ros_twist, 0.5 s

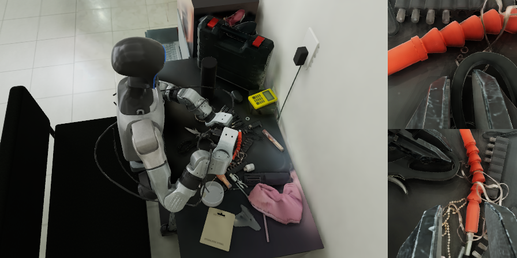R 261 -119 123, 40 61 -68, 84 -54 1, 23. L 302 -25 18, 59 -58 -57, -70 -71 -1, 10. Camera 55 -587 1056, 9 51 -85, 98 -18 0

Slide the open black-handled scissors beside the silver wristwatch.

right_twist: {linear: {x: -0.001, y: -0.001, z: -0.001}, angular: {x: 0.00, y: 0.00, z: 0.00}}
right_gripper: {position: 0.023}
left_twist: {linear: {x: 0.000, y: 0.000, z: 0.000}, angular: {x: 0.00, y: 0.00, z: 0.00}}
left_gripper: {position: 0.023}
